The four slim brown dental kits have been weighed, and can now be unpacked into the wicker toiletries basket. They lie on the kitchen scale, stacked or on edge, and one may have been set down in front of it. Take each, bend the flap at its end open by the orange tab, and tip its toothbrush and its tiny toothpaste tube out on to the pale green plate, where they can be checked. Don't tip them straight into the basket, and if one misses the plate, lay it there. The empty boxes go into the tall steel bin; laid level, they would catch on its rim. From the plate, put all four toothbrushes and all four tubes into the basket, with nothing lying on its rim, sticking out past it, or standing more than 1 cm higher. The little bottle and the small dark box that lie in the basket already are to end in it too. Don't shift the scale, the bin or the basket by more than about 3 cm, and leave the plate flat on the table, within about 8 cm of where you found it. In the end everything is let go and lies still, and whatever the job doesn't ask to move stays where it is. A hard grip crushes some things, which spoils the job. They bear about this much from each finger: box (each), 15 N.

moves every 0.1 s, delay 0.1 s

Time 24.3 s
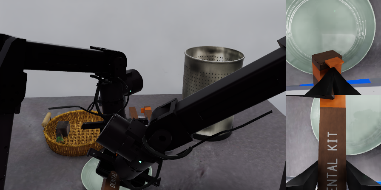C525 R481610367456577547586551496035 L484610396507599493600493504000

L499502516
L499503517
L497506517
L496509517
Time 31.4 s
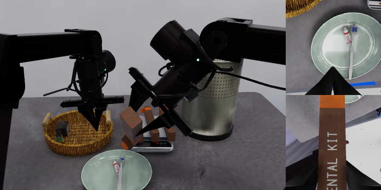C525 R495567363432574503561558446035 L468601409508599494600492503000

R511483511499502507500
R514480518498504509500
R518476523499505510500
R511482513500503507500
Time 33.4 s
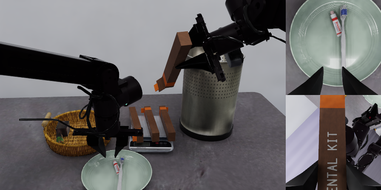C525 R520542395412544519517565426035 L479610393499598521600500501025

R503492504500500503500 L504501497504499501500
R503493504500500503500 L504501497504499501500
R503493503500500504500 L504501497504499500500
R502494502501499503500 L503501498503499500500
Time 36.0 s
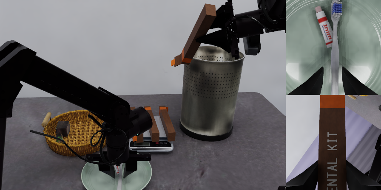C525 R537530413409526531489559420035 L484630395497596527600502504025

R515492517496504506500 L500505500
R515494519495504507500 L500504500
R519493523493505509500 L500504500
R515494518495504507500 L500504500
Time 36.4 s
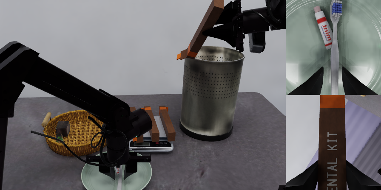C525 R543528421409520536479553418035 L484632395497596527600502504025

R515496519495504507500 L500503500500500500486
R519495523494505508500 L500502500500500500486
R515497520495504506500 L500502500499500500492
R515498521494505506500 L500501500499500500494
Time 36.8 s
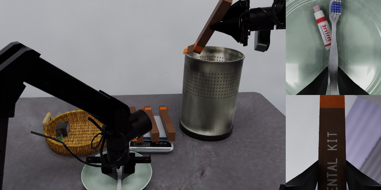C525 R550526430410515541469546417035 L484632395497596527600502504012

R518496524494505508500 L500501500499500500494
R516498520495504506500
R516499522494504507500 L500500500500500500491
R518499525492505508500 L500500499500500500491
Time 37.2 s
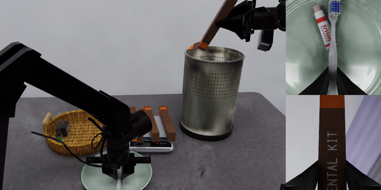C525 R556526438412511546461539416035 L483633395497596527600502504010

R515499521495504506500 L500500499500500500491
R513501519494504506500 L500497499
R513500519494504506500 L500495499
R515502521494505505500 L500493500
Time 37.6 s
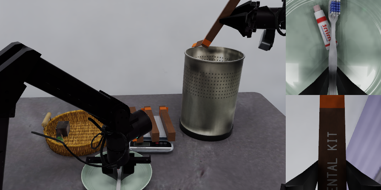C525 R562525446413507549455531416035 L483633395497596527600502504009

R510501514496503504500 L501494500
R508501511496503503500 L501490500
R507501510497503503500 L500488500
R507503511496503503500 L501486500
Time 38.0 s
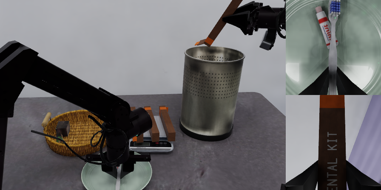C525 R565525450415505552451526417035 L483630395497596527600502504009

R506503510496502502500 L500489499
R506504509496502502500 L500490499
R505503506497502502500 L501493499
R505503507497502502500 L501493499
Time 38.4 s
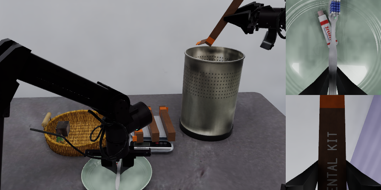C525 R567525453415505553450524417035 L483627395497596527600502504009

R505503508497502502500 L501492499
R505504509496502502500 L501491500
R504503506497502502500 L501493500
R502502504498502501500 L501496499
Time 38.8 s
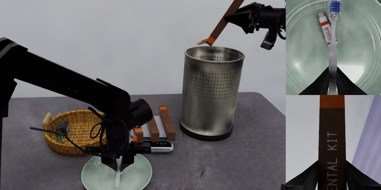C525 R568526455415505553449522417035 L483625395497596527600502504009

R502503503 L501498499
R502504503 L501498499
R501504503498501501500 L501498500
R501503503 L501498500
R501503502
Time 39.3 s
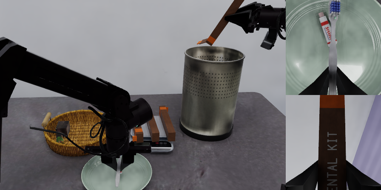C525 R568525455416504554448522417035 L483624395497596527600502504009

R501503502
R501502502
hold
hold
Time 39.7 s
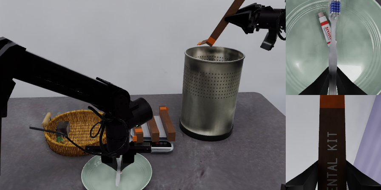C525 R569526456416505554448520417035 L484624395497596527600502504009

hold
hold
R500504501498500500500
R500508502495500500500
R500519505490500499500
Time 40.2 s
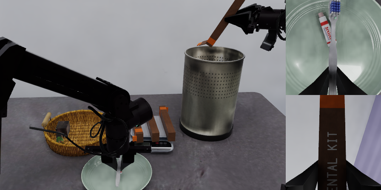C525 R569527456416506554447519417035 L484624395497596527600502504009

R499529507485500499500
R498538508481500499500
R497542509480500499500
R498527504487500499500
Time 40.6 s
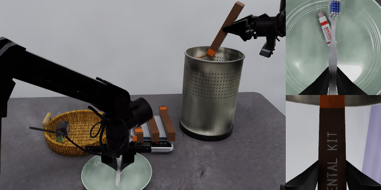C525 R569537460417517553447503415035 L484624395497596527600502504009

R498524503488499499500
R498525505487499499500
R497525504487499499500
R497521502489499500500
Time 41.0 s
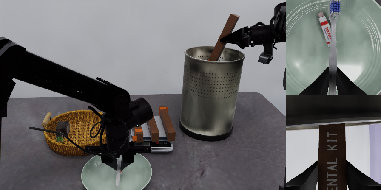C525 R569547463417527549447490416035 L484624395497596527600502504009

R498508499495499500522 L496495502501499500491
R498503498498499500522 L493491504502498501491
R498501499499499500514 L483491515503497502491
R498502499 L474494524504497503491
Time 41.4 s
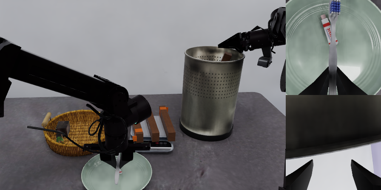C525 R569550463417531547447486416055 L482622396497596528600502506009

R498502499 L474496524503498503491
R498502499 L477498525503500502491
R498502499 L478499528502501502491
L477498532503502502491
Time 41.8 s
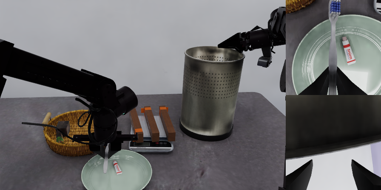C525 R568550463417531547447485416056 L473620405493595531599504510009

L487499521502502501491
R502497497 L489499522501504501491
R504493495 L486499528500505501491
R505490493 L481498534500505501491
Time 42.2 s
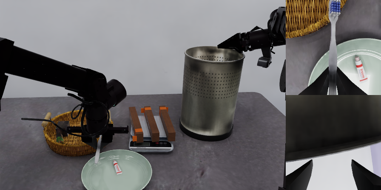C525 R568550463417531546448485416056 L466619414493594533600505508009

R504492494 L489500521500504500491
R499491492504498498500 L492501521500506500491
R495488488507496495500 L490501528499508499491
R493484485509494494500 L485500536499509499491
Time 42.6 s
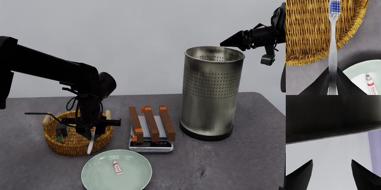C525 R569548460417532546448487416056 L461618424494594533600506503009

R494489489507496496500 L491501522499506500491
R489494490506495495500 L494503520498509500491
R484494489508494493500 L493505527496511499491
R479492486510493491500 L487506535496512498491
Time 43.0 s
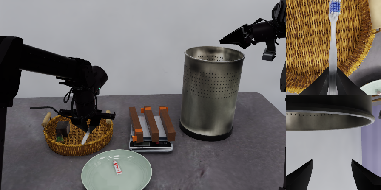C525 R566544456416533544453498412056 L456618434497595532600505494009

R487494491507496494500 L491506521497509499491
R484496491508496492500 L496513517497512499491
R478498489509494489500 L497521521496515498491
R479496491509494490500 L496520519496512498491
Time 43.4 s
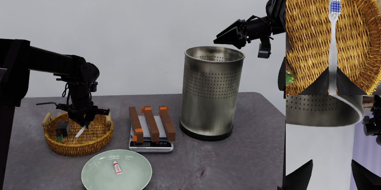C525 R558542452417537541460511409056 L452621444502596529598504482009

R476497490511493489495 L497520510497509498491
R472500489512493487495 L502521504498509498491
R466502489514491485492 L504521502499507497491
R466503491515490484495 L502519501499503498491
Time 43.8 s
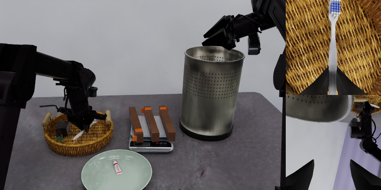C525 R547541446418544537473527408051 L451628448506597525596502472009

R468508495514491483500 L502513502
R468510496514491483500 L502510502
R470512497514491483500 L502508500500501499514
R471513499514490483500 L502506500500501499511
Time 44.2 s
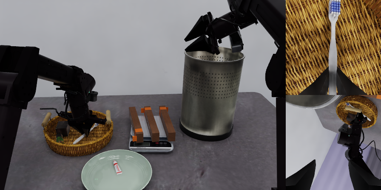C525 R532545442423554534493545411047 L451631448506597525596501471010

R472515501513490483500 L502505500499501499508
R473517503513490483500 L502504500
R475519504513490482500 L502501500
R477519506513490482500 L502499500
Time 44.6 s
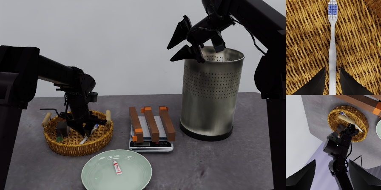C525 R520552440430564531516556419047 L451632448506597525596501471019

R478520507513490483500 L502491500
R480522507512490483500 L502485499
R481522510513490483500 L503479496499500498500
R482523511513489483500 L505475494500498497500
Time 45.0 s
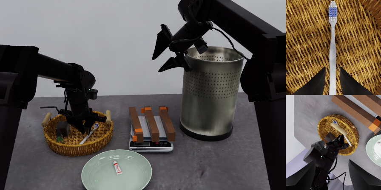C525 R510561440440574531539560431047 L451628448506597525596501471019

R484523512512489483500 L510475486499496496500
R486523513512489483500 L515478480499495496500
R488524512511489482500 L519484473498495496512
R489525512511488482500 L520488470498495496512
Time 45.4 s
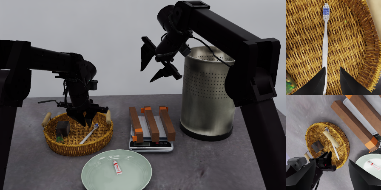C525 R502572443451581532561558446047 L454618443508596526597499475022

R490525512511488482500 L521492468498494496507
R491525513511488483500 L520493469499494496500
R492524513511488483500 L521495470499494496500
R493524515511487483500 L521497471499493496500
